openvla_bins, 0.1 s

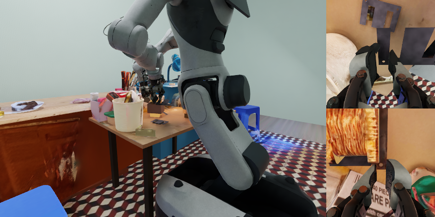R -112 -53 1235, 21 96 16, -28 22 -93, 13. L -31 -44 1018, 8 85 52, 96 8 -27, 13. Camera 352, 0 -97 -23

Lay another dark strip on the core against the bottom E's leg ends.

128 128 129 128 128 128 0 128 128 128 128 128 128 0
